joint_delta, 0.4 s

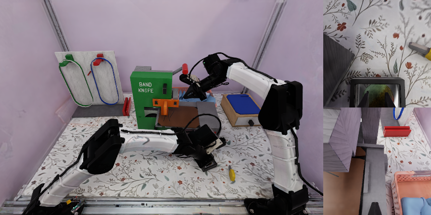R joints 23 126 123 -60 -43 -59, 434 -106 207, 8 76 -64, 99 -2 10, 0. L joints -71 144 119 -29 -2 -2, 205 -194 36, 23 -57 -79, -94 -35 -2, 22. Camera -174 6 647, 77 1 -64, 0 -100 -1

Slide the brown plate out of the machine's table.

L502488574406506499498
